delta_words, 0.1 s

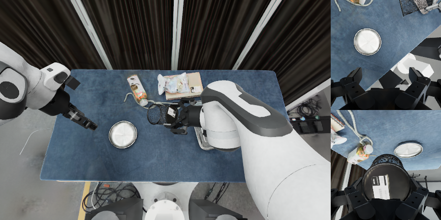R 6 649 247, -77 57 27, -32 2 -95, 79. L -264 539 185, 32 94 -13, 76 -34 -56, 85. Camera 854, -2 92 38, 100 2 0

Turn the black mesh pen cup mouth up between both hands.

R right 31 up 12 away 2 tipaway 3 tipleft 10 close 40 L right 29 up 2 away 7 tipnear 5 ccw 8 tipright 2
